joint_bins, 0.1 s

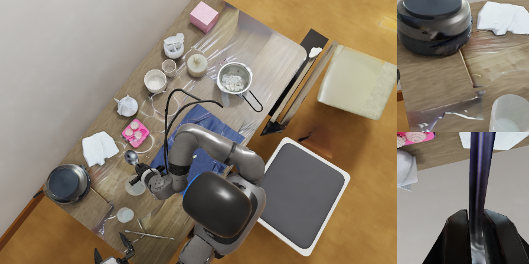R joints -118 -12 108 -17 -20 56 70, 300 37 172, 71 -9 -70, 24 96 12, 7. L joints 0 28 61 -35 -10 56 -72, 227 275 192, 88 -37 -30, -38 -93 5, 82. Camera 56 49 1202, 14 -20 -97, -82 -57 0

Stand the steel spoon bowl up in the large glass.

126 130 130 130 127 125 126 0 128 128 128 128 128 128 128 255
